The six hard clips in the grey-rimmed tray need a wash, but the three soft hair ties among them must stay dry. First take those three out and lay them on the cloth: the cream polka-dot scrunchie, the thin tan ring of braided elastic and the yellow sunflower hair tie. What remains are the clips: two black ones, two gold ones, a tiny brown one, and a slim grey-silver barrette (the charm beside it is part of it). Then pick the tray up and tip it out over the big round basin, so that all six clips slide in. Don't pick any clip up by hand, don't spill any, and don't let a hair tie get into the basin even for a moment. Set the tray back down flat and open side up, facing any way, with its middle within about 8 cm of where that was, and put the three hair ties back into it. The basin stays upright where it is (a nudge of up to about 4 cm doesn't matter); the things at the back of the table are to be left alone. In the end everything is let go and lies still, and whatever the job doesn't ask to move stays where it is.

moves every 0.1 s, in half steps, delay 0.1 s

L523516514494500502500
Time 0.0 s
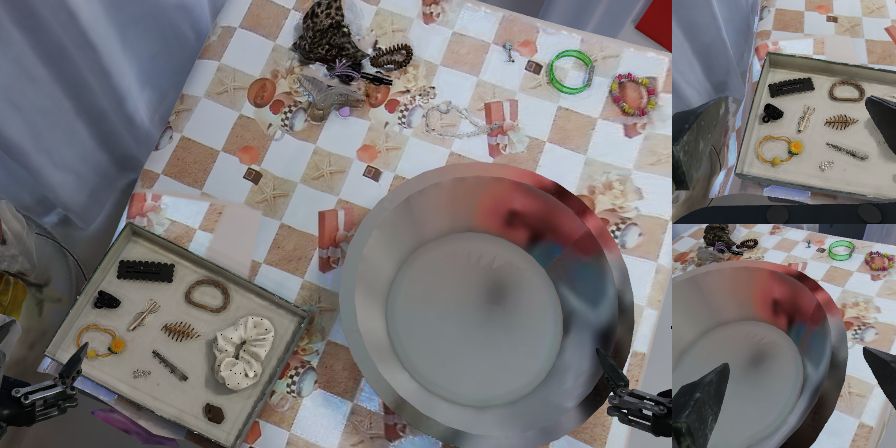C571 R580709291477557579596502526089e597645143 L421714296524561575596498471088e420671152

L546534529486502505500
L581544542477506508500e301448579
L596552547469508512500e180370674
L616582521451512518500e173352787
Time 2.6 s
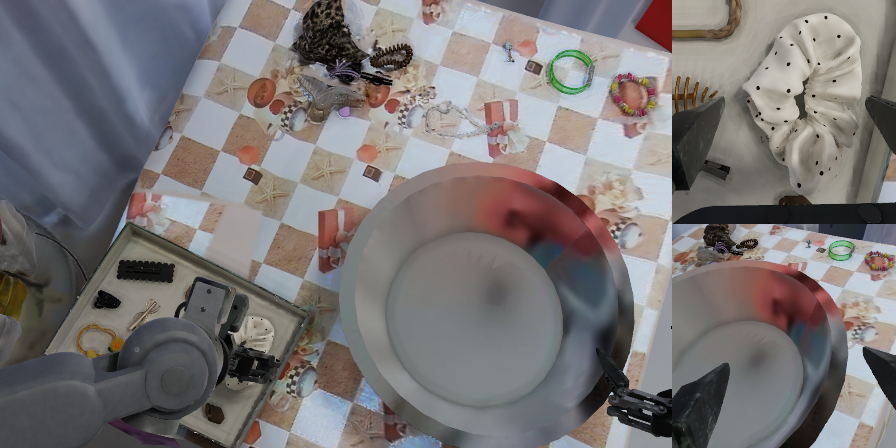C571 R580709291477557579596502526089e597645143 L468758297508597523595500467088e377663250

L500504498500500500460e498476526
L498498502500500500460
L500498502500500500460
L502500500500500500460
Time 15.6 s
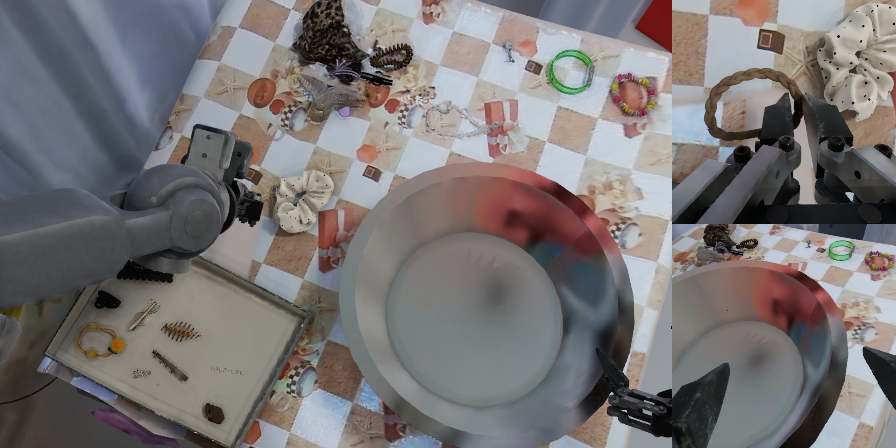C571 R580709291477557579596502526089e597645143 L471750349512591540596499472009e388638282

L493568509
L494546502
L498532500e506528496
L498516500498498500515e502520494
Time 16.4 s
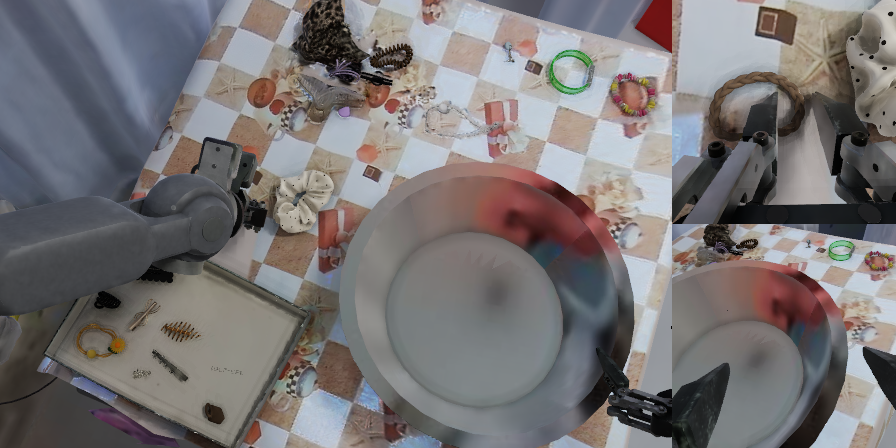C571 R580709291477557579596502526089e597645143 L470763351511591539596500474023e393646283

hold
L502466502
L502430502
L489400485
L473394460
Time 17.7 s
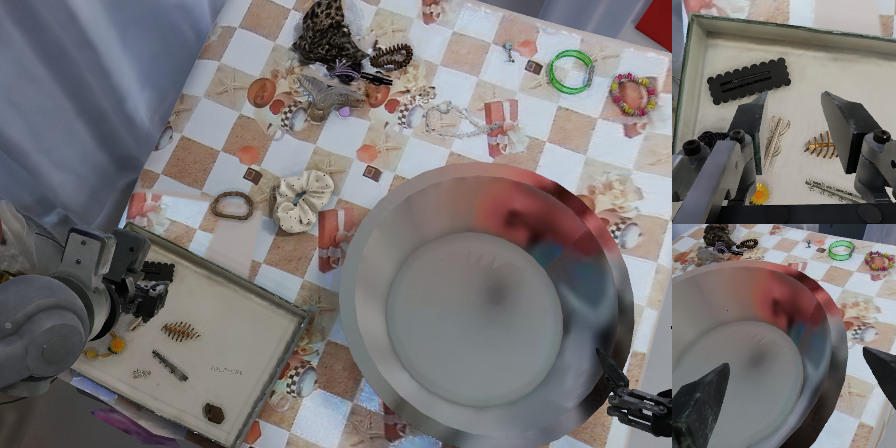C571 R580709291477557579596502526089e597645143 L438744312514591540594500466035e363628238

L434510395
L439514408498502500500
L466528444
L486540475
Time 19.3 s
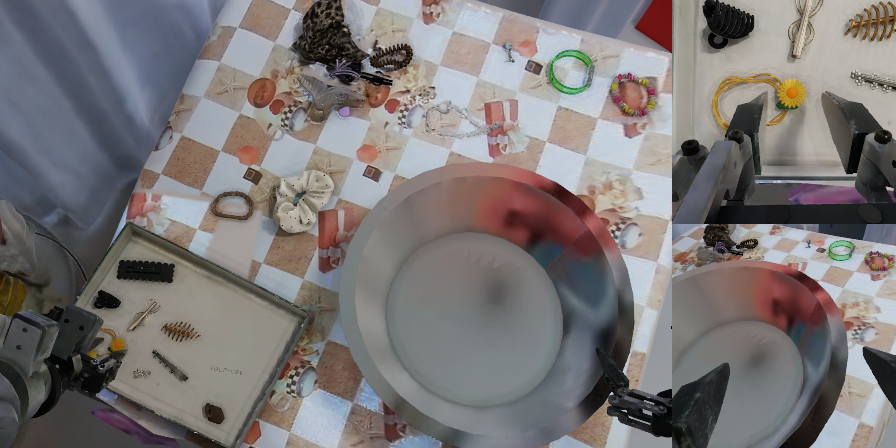C571 R580709291477557579596502526089e597645143 L427758298519591537590499457036e360626228

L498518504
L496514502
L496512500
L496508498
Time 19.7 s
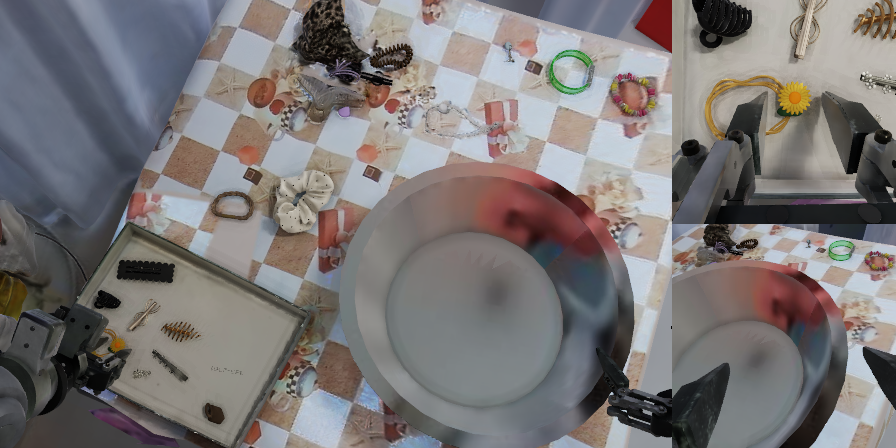C571 R580709291477557579596502526089e597645143 L427761299519591537590499457036e361627231

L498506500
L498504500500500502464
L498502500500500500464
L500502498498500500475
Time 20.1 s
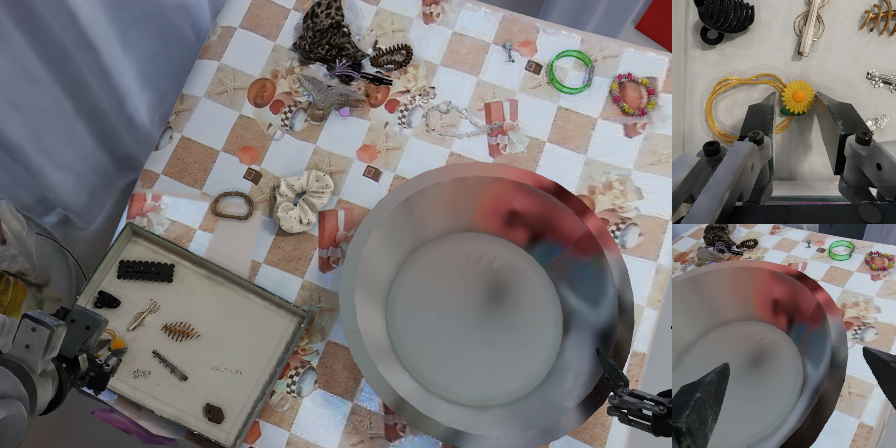C571 R580709291477557579596502526089e597645143 L427762299518591537590500457020e361627231

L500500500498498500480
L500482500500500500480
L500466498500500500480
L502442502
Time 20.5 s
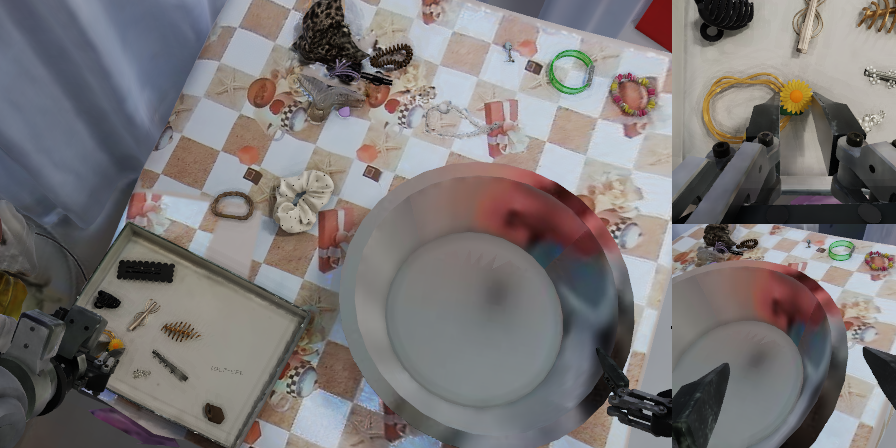C571 R580709291477557579596502526089e597645143 L426759298518591536591500458020e361626229

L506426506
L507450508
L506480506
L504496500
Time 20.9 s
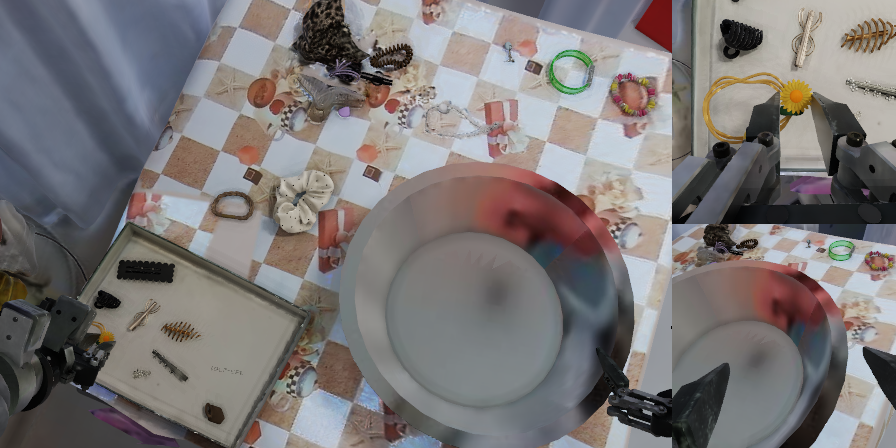C571 R580709291477557579596502526089e597645143 L426750299518591537591499458020e360623223

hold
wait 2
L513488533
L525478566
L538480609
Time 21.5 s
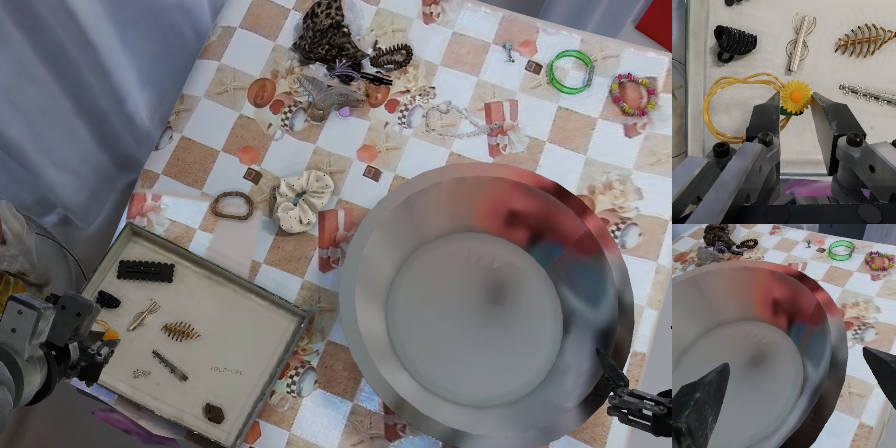C571 R580709291477557579596502526089e597645143 L430748304519592536591498458020e361625229

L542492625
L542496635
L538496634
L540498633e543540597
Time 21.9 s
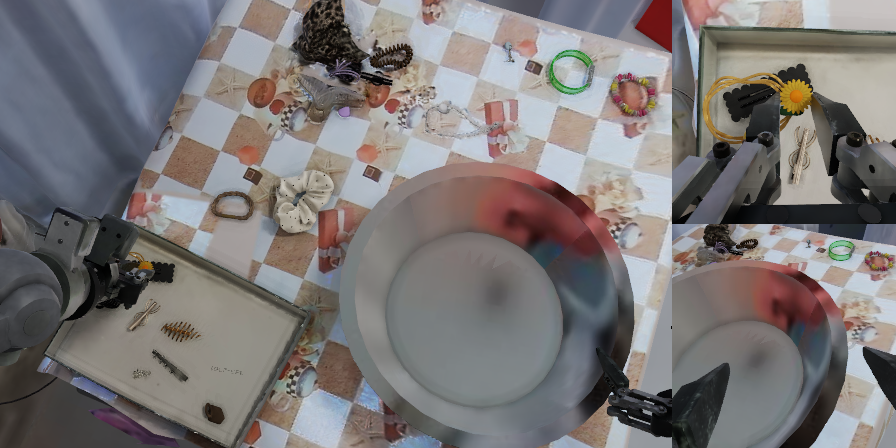C571 R580709291477557579596502526089e597645143 L440748328519591536590498457020e366631249

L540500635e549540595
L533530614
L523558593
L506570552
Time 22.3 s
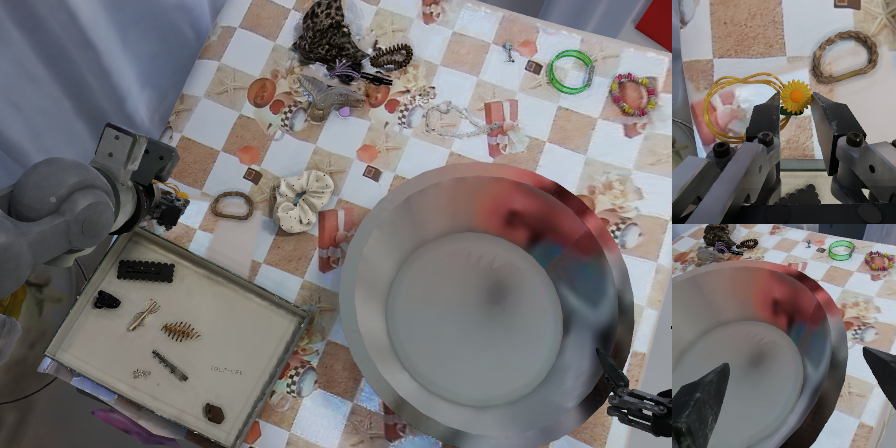C571 R580709291477557579596502526089e597645143 L449751349519591537590499457020e375638265

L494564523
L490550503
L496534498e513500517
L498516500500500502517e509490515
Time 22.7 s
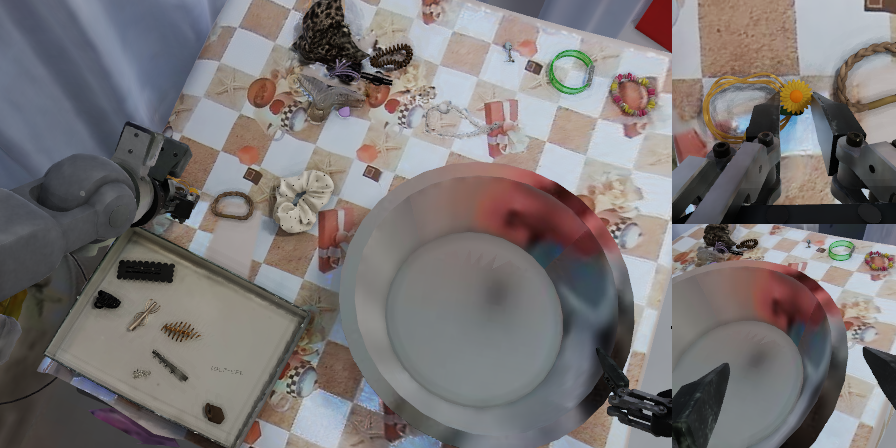C571 R580709291477557579596502526089e597645143 L449763354518591537591499458020e381643272

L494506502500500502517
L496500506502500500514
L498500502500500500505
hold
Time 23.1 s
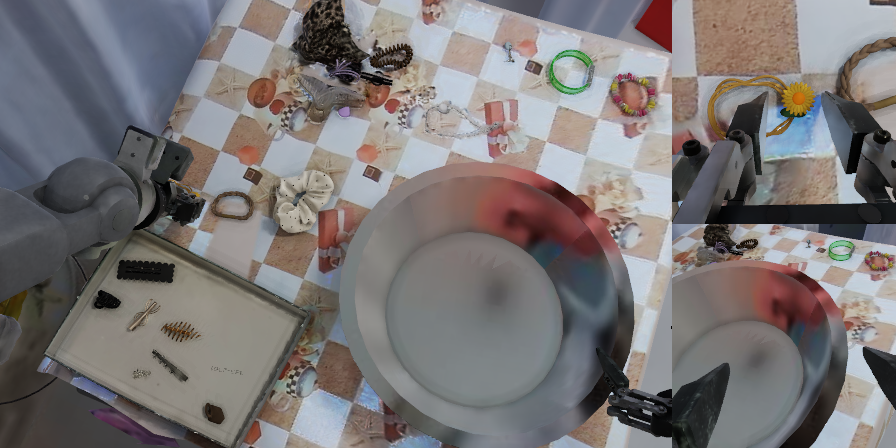C571 R580709291477557579596502526089e597646143 L449763354518591537590499457035e381641273

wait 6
R469504508498496498493 L500464500
R435510517498492498493 L500428500
R392508526498482498485 L491386509
R372514530494478496488e582536580 L481368509
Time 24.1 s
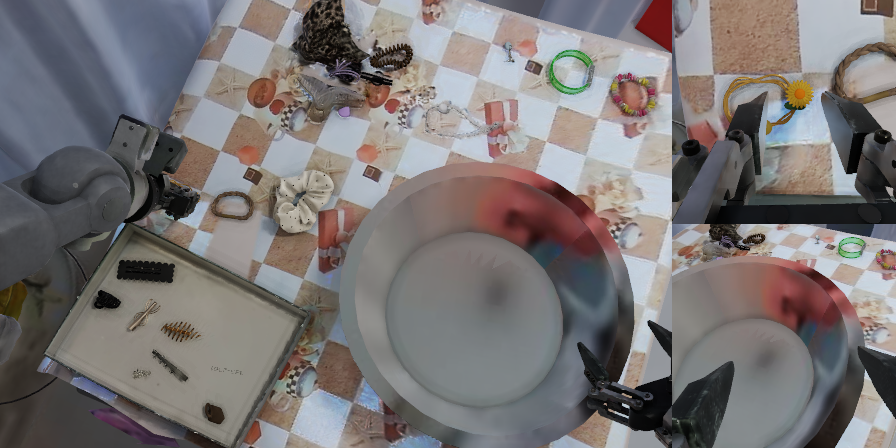C571 R570712294475559576595500531080e603650150 L447751353517592535591499458035e377636269

R360510535494472494482e601544613 L443378518
R356512531494468494487 L415400520
R358510533494466494482 L389434520
R358508535493464492487e592540706 L385454523e475460456
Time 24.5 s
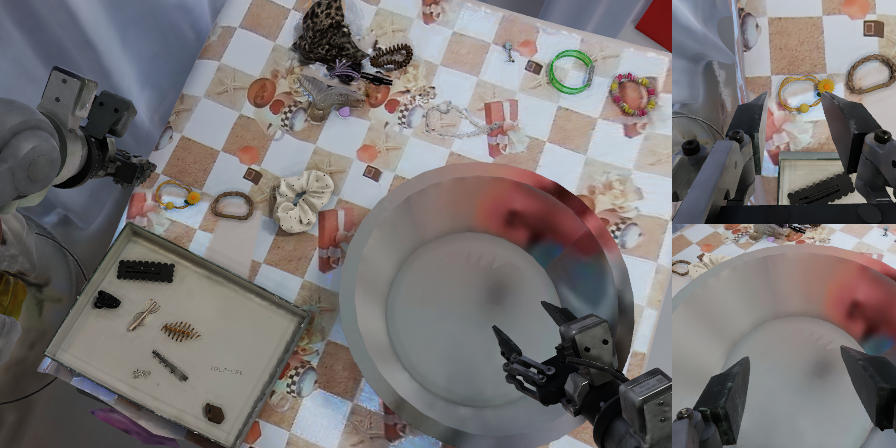C571 R543716299464566566587499549059e619658175 L432731356519591536590499456035e370627261

R365508540493464492482e597500755 L403472517e486466471
R374516534493462486487 L425478516
R370518538493462486482e523470781 L465488509
R359522541491458483487e488456800 L484496503
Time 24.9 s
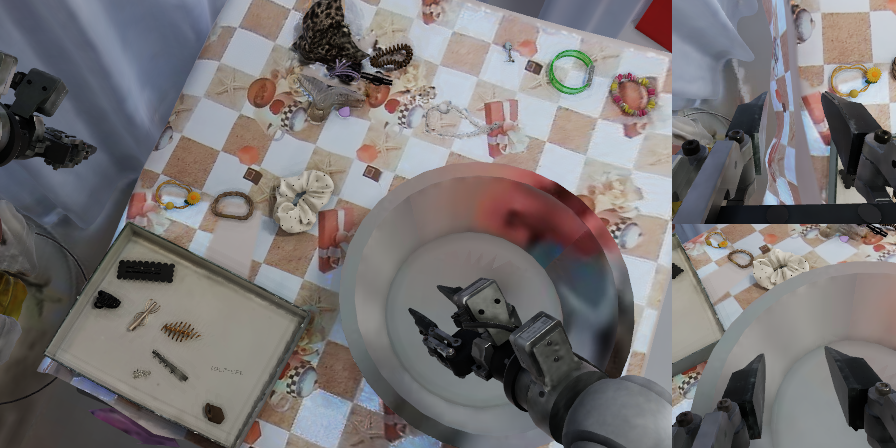C571 R521718304454569555577501563040e630662209 L418727359518591537590499457035e368622256

R349532549491456481482e454438816 Le502478506
R338540554490452477487e416426821 Le505472510
R338554562492452475490e384426802
R343566568496454474500e360428767
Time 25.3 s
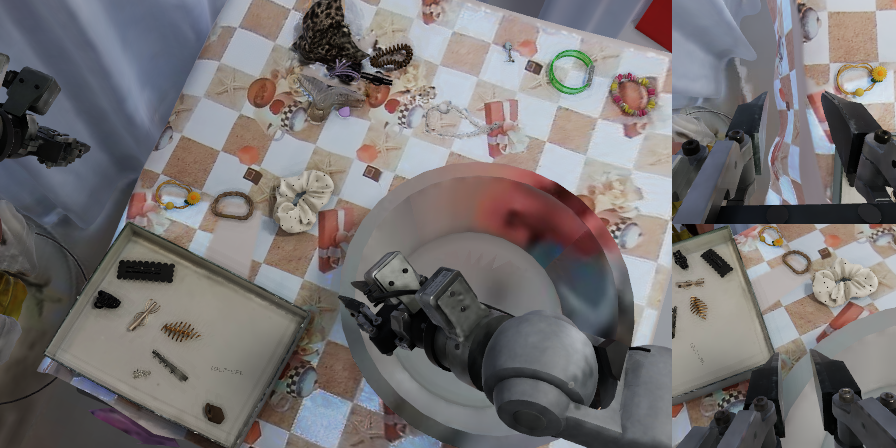C571 R493723308445575537561505579020e620659251 L417727359518591537591499458035e368619256

R365578570500464478500e357450699
R396578562501478486500 Le507478510
R427582540497490492500 Le507472512
R442578532
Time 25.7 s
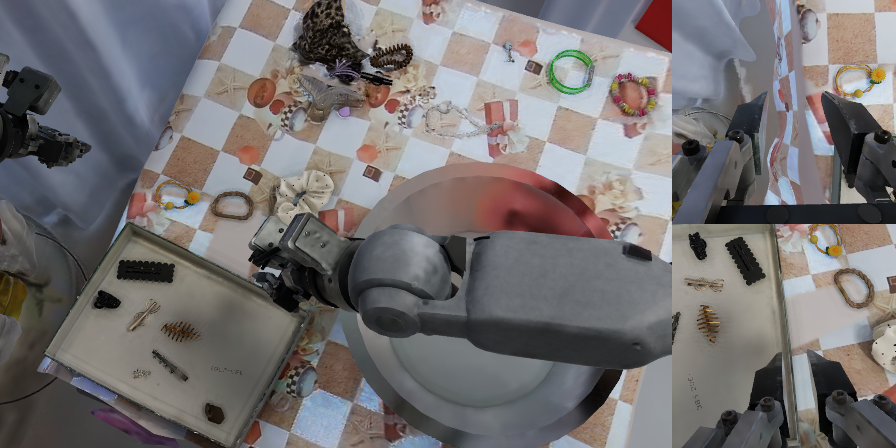C571 R469738319447581526545500589018e598655282 L417726359518591537591499458035e369617257

R461564521e444502530
R475552510e456488529
R491524511 Le507482508
R500508506 Le507482508
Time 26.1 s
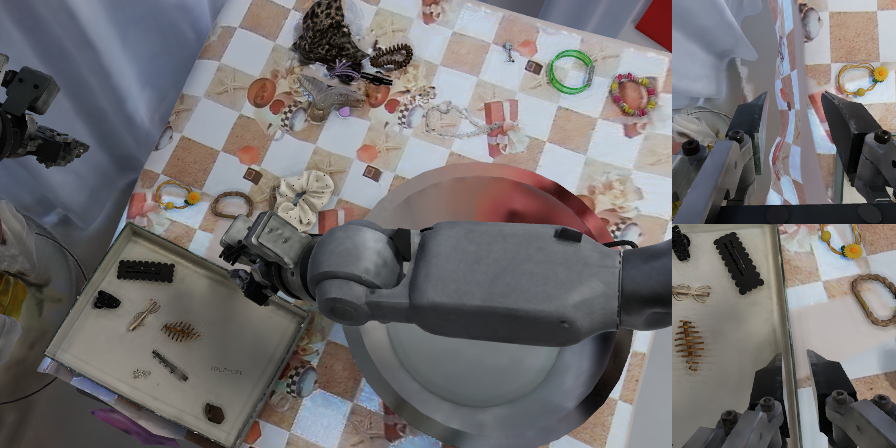C571 R463748322448581526545500589018e588656287 L417726359518591537591499458035e369615258

hold
hold
hold
hold
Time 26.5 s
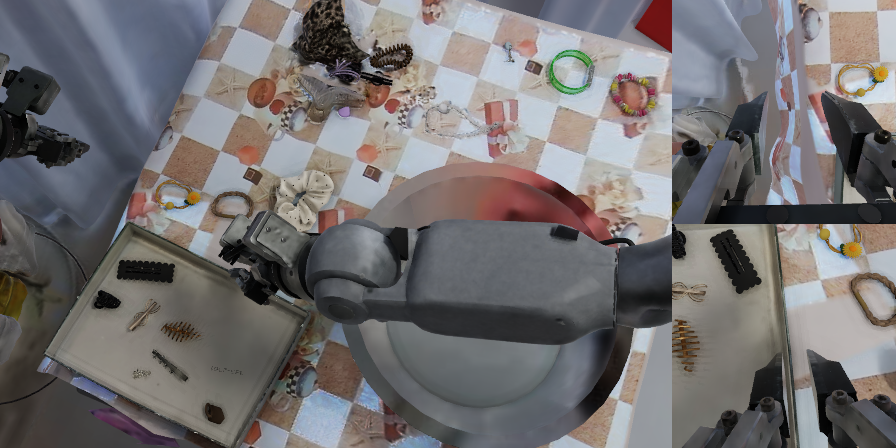C571 R464748322448581526545500589018e587656288 L417726359518591537591500458035e370613259

R490514501
R480528502
R476538502
R476540506e459494519
R481536507e461486521
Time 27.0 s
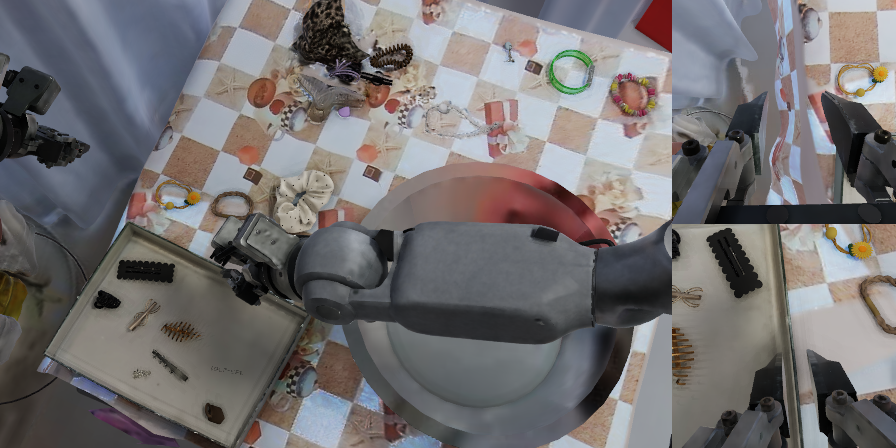C571 R460753323448581526545501589018e583658289 L417726359518591537591500458035e370613259

R485530511
R489524509
R490518505
R496512500500500500482
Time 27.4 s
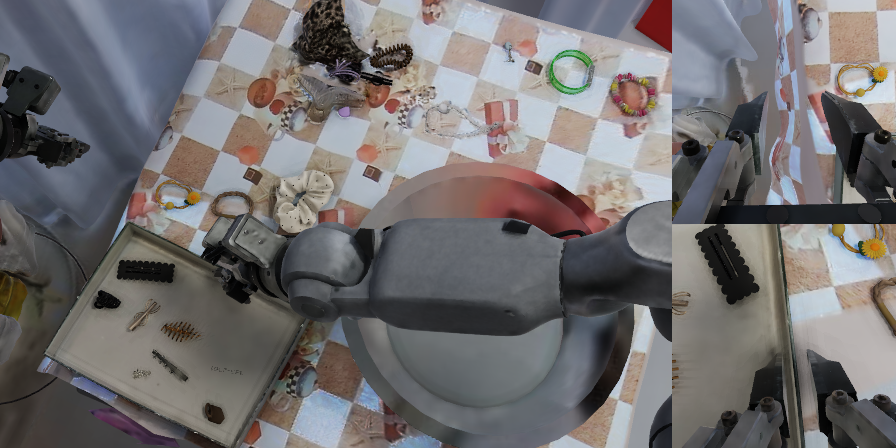C571 R456759325448581526545500589018e577656292 L417726359518591537591500458035e370613259

R498506498500500500482e491486509
R500502496500500500490e493482511
hold
R502488498
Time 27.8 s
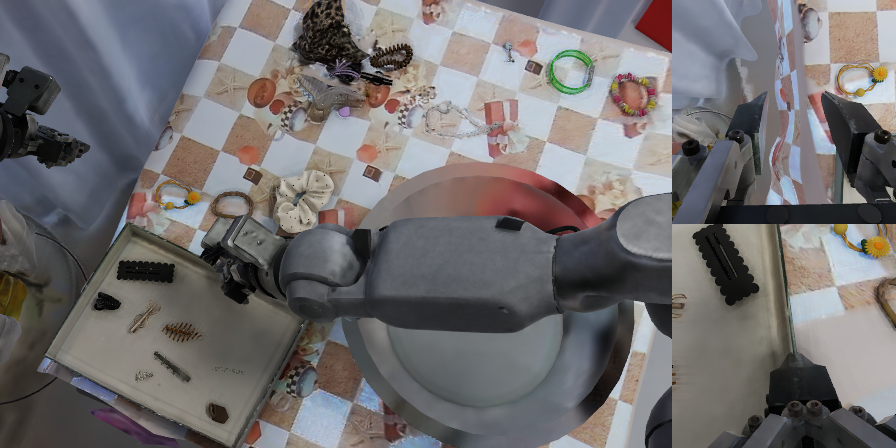C571 R456759325448581526545500589003e576655293 L417726359518591537591500458035e370613259

R502472498
R498446500
R494424502
R492446503e507466512
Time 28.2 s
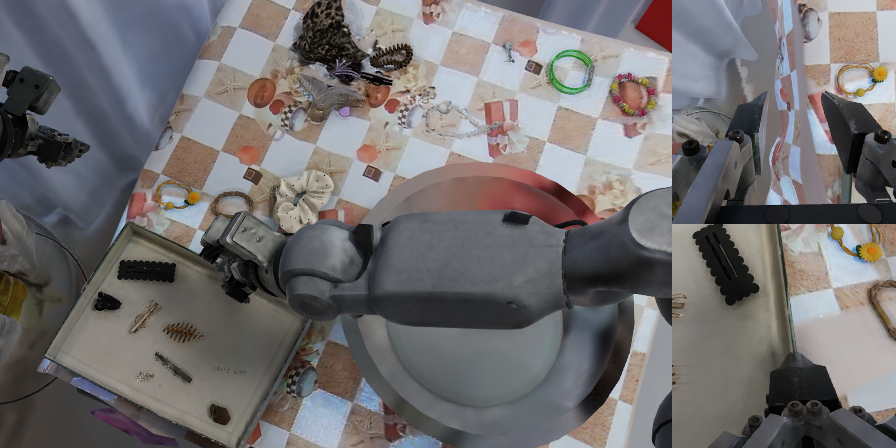C571 R457751325449582526545500589003e577652293 L417726359518591537591500458035e370613259

R494476502e501480508
hold
R498498496
R498498498
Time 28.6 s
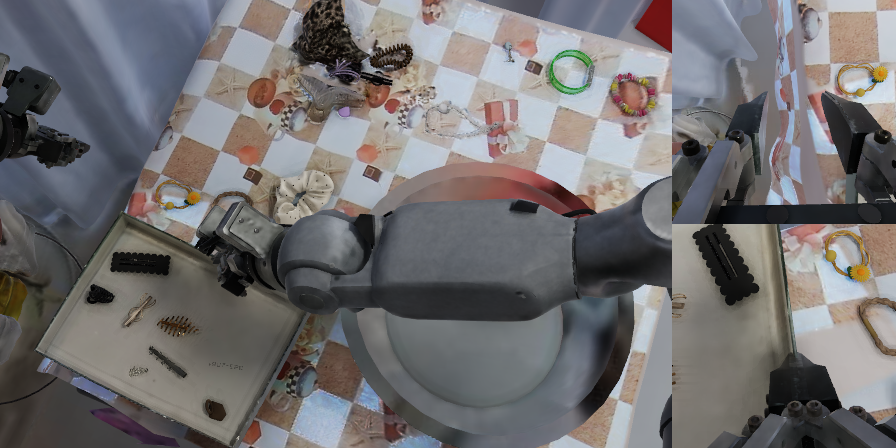C571 R457749325448581526545500589003e578648294 L417726359518591537591499458035e370613259

R498498498
R498498498
R498496498
R498496498
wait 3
R498466500
R498436502
R513402513
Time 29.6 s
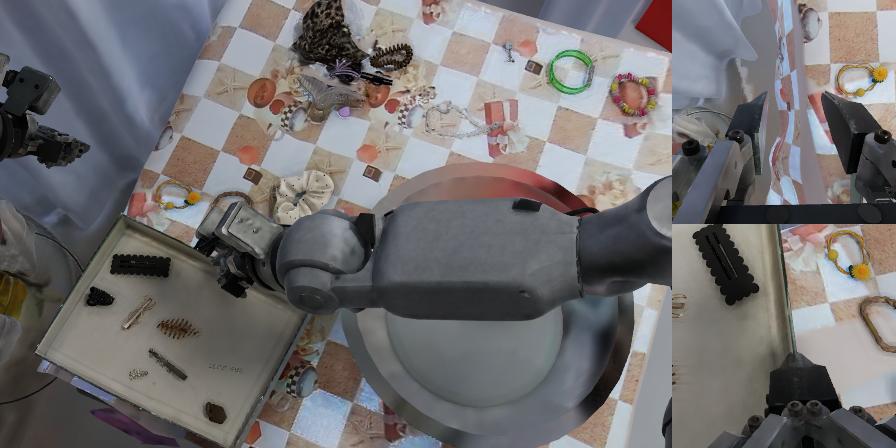C571 R457743324449582526545500589003e581644295 L417726359518591537591499458035e370613259

R533388518
R569410533e566408493
R591436541502498502498e573404482
R616474553504494498498
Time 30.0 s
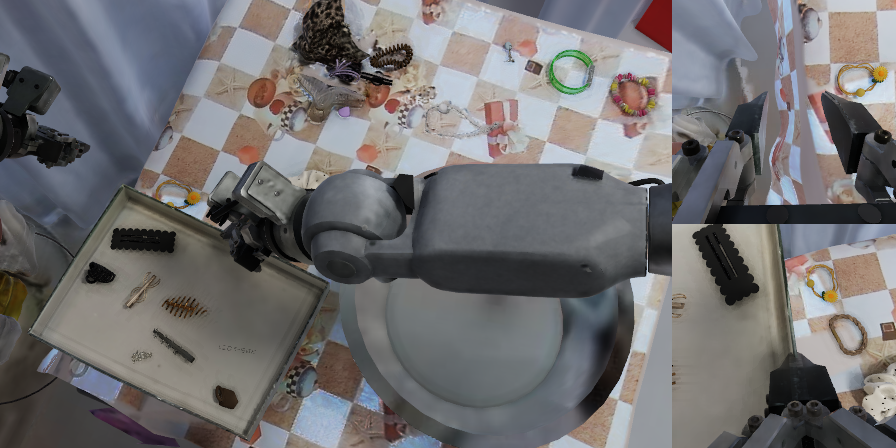C571 R468726329447581525544501590003e591632293 L417726359518591537591499458035e370613259

R617492559502492500498
R619504563500490498498
R620506571502490498498e544456471
R618504573502488498498e534462475
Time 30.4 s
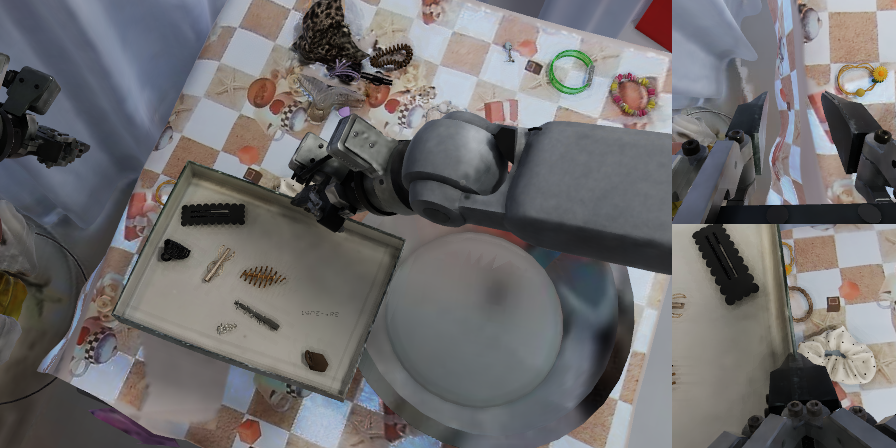C571 R487725338445581521536501593003e603623287 L417726359518591537591499458035e370613259

R620504573502486498498
R620502575502486498498
R622504575502484498498
R620490573508486497498
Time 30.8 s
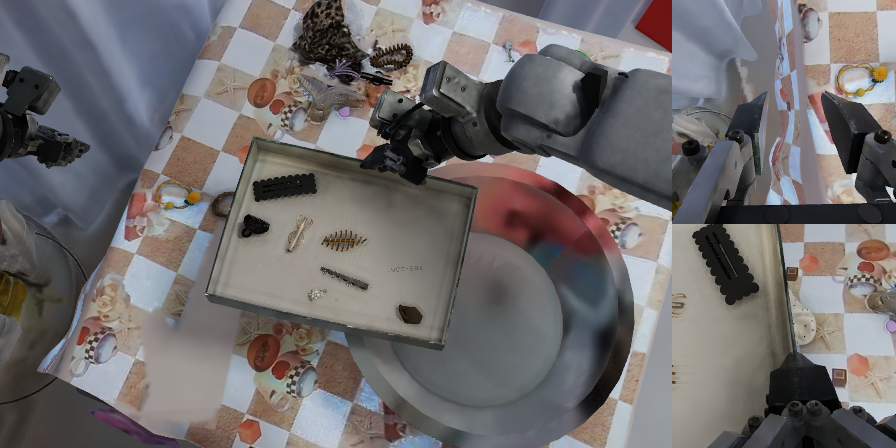C571 R512725351442580512520500598003e608617283 L417726359518591537591499458035e370613259

R620478573516488495498e526504478
R615466566520488497498e532504472
R609462560520488498498
R606470550518490497498
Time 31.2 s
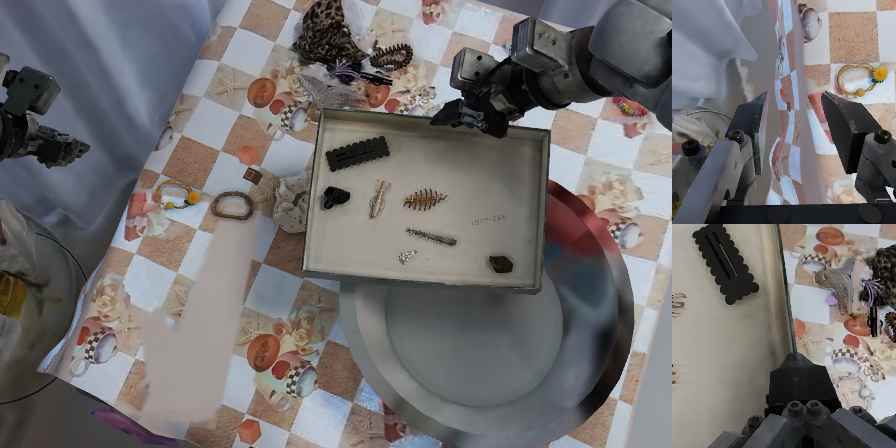C571 R532720362442580515510489599003e612617280 L417726359518591537591499458035e370613259

R600472549516494499498
R581484534510498499498
R564492525504500498498e511514489
R533498512e506514496
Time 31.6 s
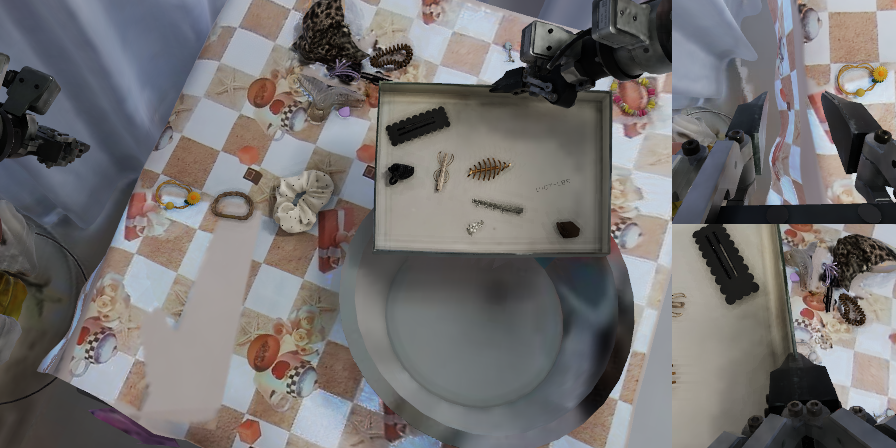C571 R551715370443580519504480598003e616617277 L417726359518591537591499458035e370613259

R509498507
hold
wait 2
R502482496512500501498
R501462492524500500498
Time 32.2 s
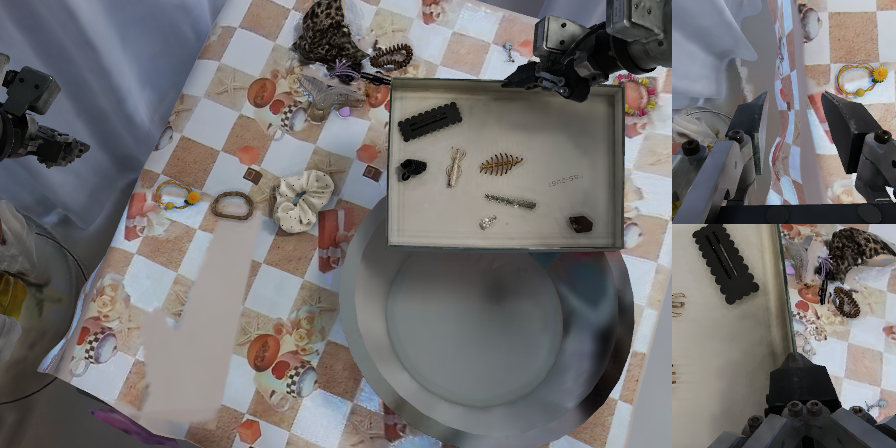C571 R552714371443579522505476597003e618617273 L417726359518591537591499458035e370613259

R499444484528498500498
R495442480530498500498
R494442476532500500498
R494444468530500500498
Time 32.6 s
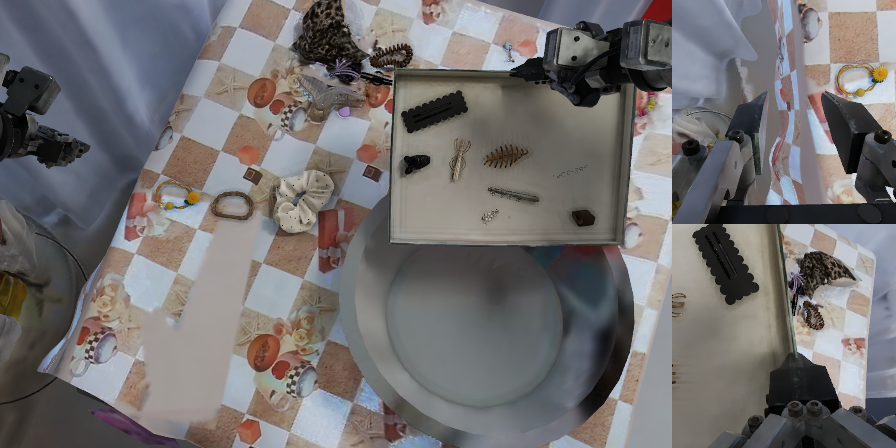C571 R552703369444572540504454589003e627615261 L417726359518591537591499458035e370613259

R493446464530498500498e544512418
R493448462532498500498e542518417
R493450458534500501498
R493454454532500502498
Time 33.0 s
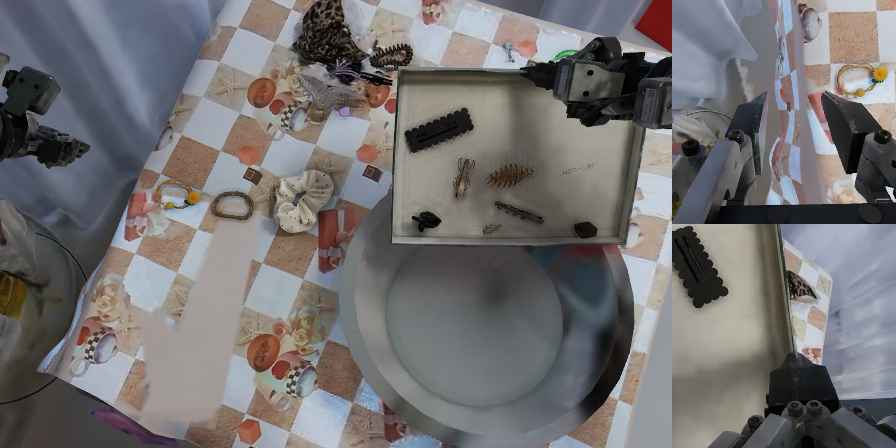C571 R552694364444563554503436577003e635616247 L417726359518591537591499458035e370613259

R492458446532500502498
R494460442534500499498
R492462422538500499498
R491464408544498501498
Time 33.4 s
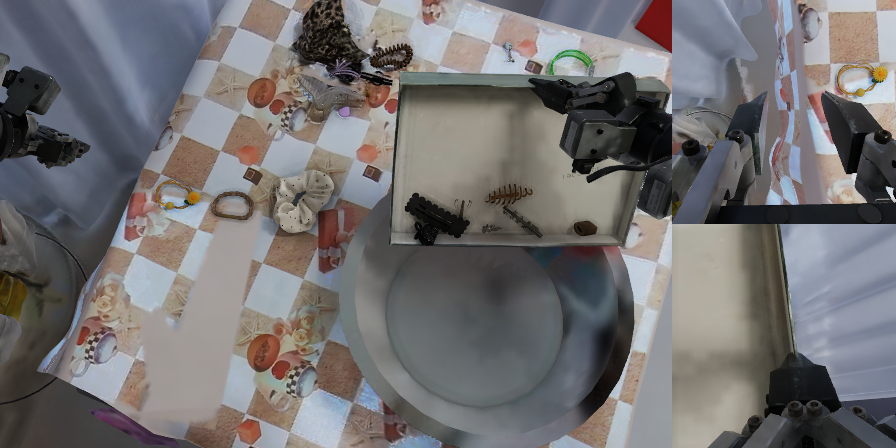C571 R552684354445547569502418557003e640619229 L417726359518591537591499458035e370613259

R490474396544498501498
R492484392542500501498
R492494388542502501498
R493502386540502501498
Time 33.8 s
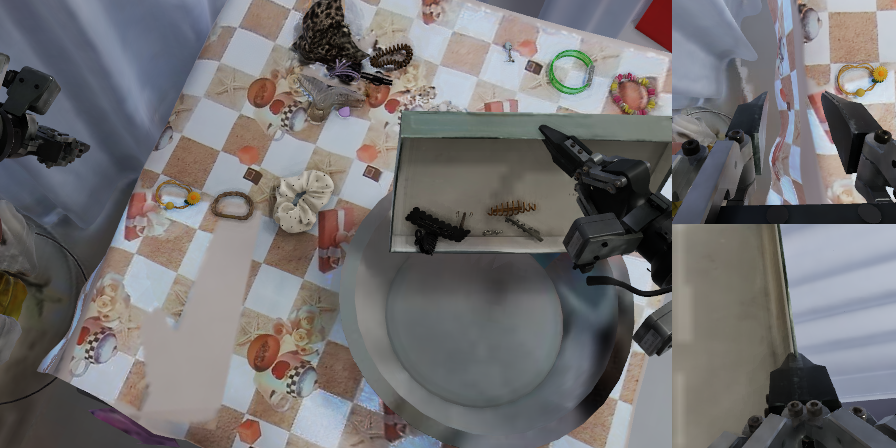C571 R551676333445515582500402518003e641621208 L417726359518591537591499458035e370613259

R493512384538500501498
R496518388540500499498e502482524
R496524400534500499498e506492554
R493530408528498498498
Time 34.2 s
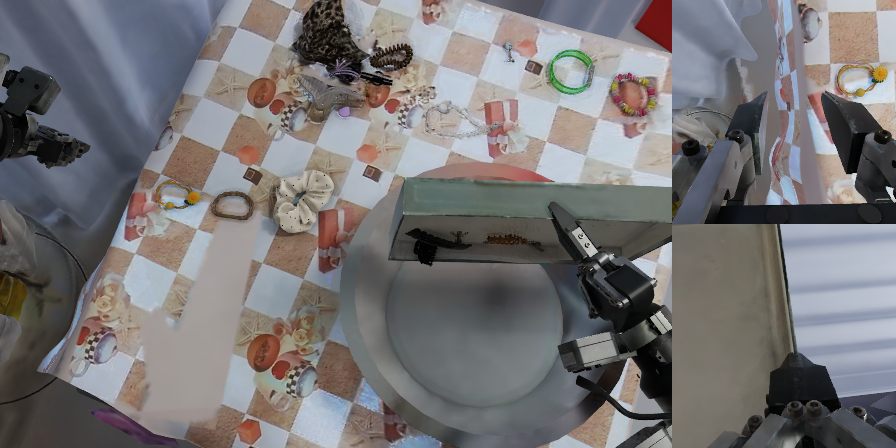C571 R550674314445491583500401489003e640620206 L417726359518591537591499458035e370613259

R494528418530498498498
R494530424530498498498
R493536428530498498498
R493536430532498498498
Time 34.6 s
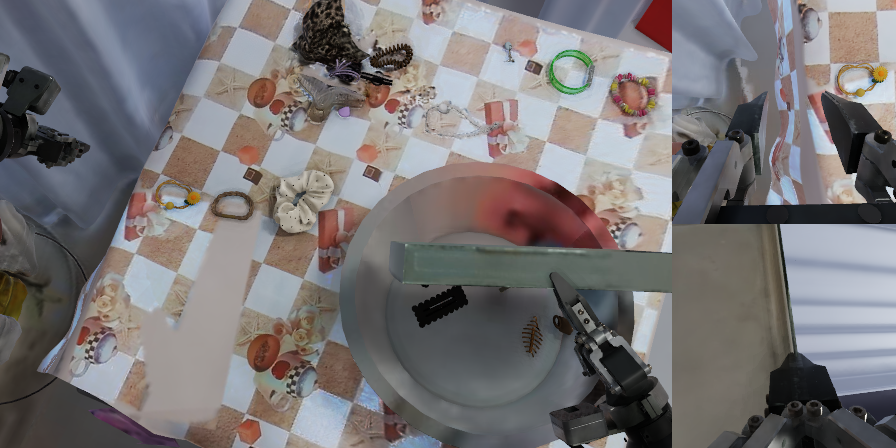C571 R550677297446468578499408461003e640627220 L417726359518591537591499458035e370613259

R489542433530498498498
R495542436530500498498
R503538436534502499498e477612359
R511544431538504497498e458626321
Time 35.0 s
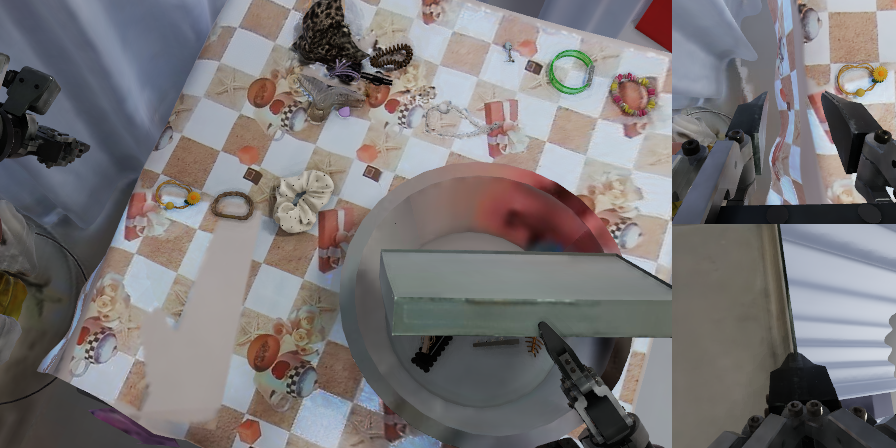C571 R546681288443455569501416446003e638641219 L417726359518591537591499458035e370613259

R520542444530508496498e462598342
R533540459519512493498e468564370
R536534475509514491498e479532409
R525522492502510496498e491508459
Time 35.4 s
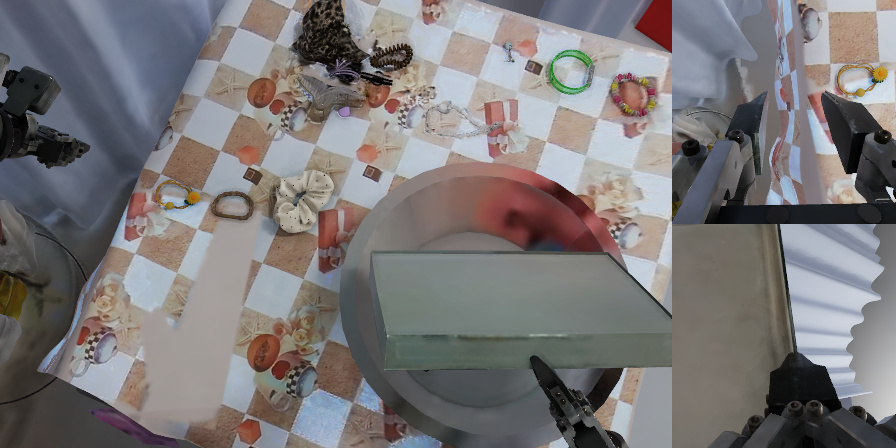C571 R548686281444448564498423436003e635652205 L417726359518591537591499458035e370613259

R506504498
hold
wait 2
R500482520486498501498
R501466544470498500498
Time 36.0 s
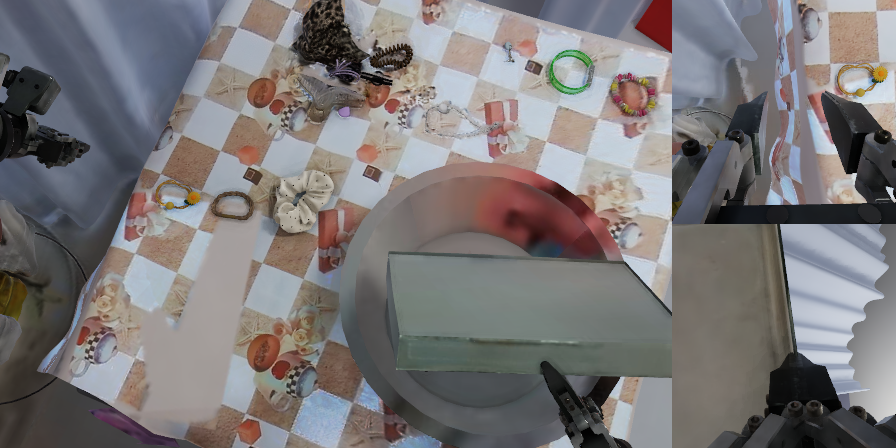C571 R549686283445450567497421439003e635648203 L417726359518591537591499458035e370613259

R499452568458498501498
R496450587448498504498e530368546
R495454597446496504498e518360557
R493462599446496502498
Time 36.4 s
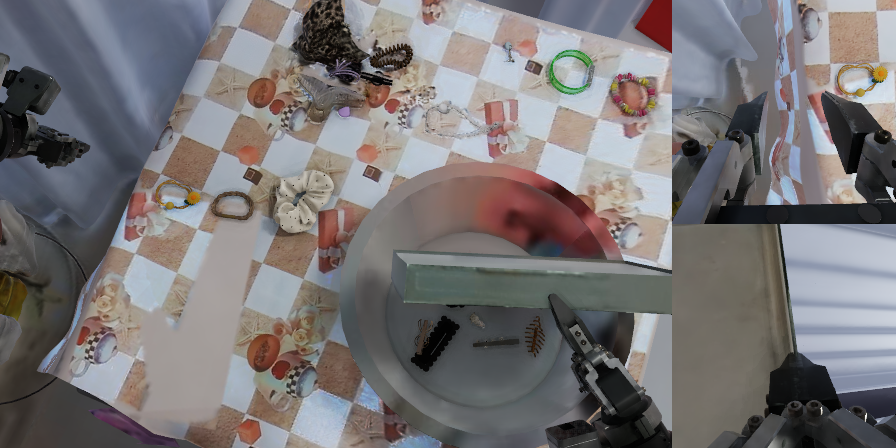C571 R550680302446478581499404474003e640627210 L417726359518591537591499458035e370613259

R494472611448496500498
R491474619450496502498
R495478625452498502498e486420529
R497478627452496502498e494462521
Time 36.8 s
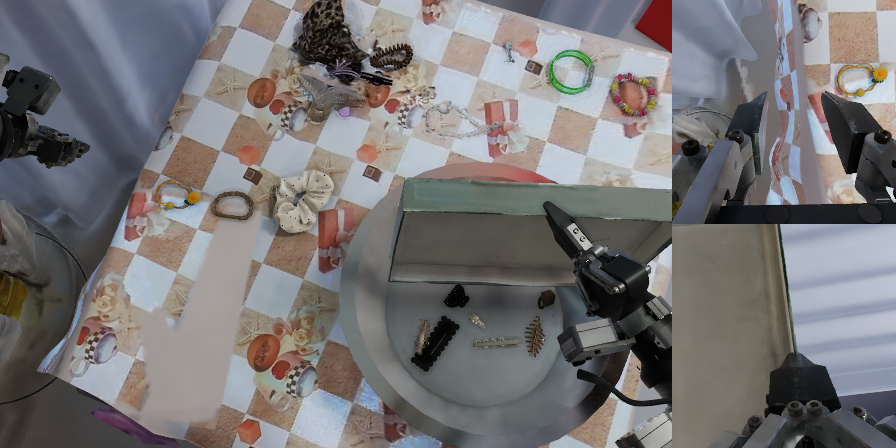C571 R551680326447513584502401517003e640609217 L417726359518591537591499458035e370613259

R493498621450494502498
R513500615458500499498
R510496585472504504498e484456579
R496524587460500501498e457392642
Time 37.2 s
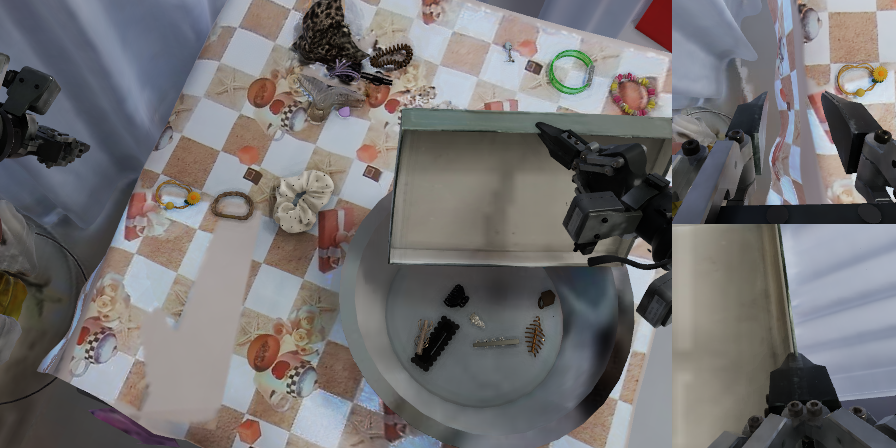C571 R552681343445535576503410544003e639608222 L417726359518591537591499458035e370613259

R487554591446496498498
R484564583446500498498
R477570568448504498498
R465580535448512502498
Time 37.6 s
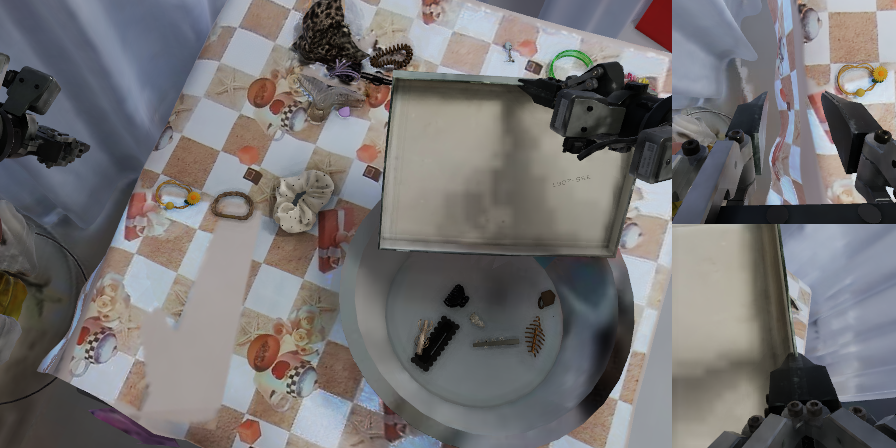C571 R548693360445563555507438578003e626591253 L417726359518591537591499458035e370613259

R459578519450520504498
R461576485456530505498
R465568467464538507498
R461564435467542511498
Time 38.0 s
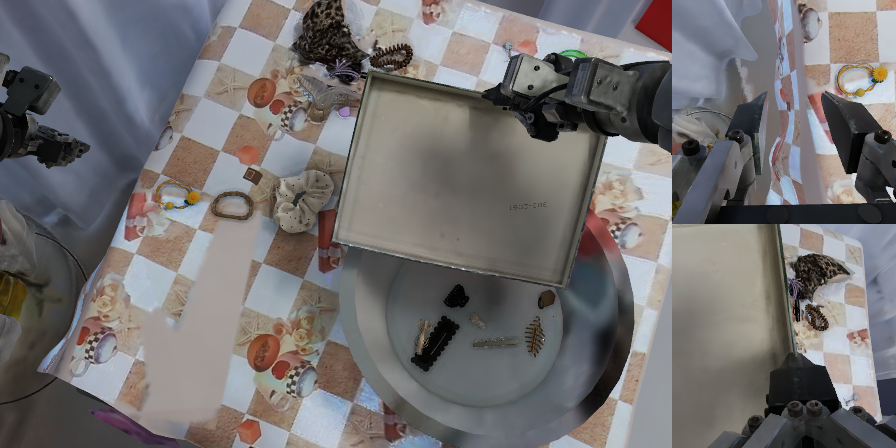C571 R542707360453576545530466589003e617591267 L417726359518591537591499458035e370613259

R456558419471544512498
R435554405473540516498e516546503
R416552396475536516498e509554513
R385544412479518516498
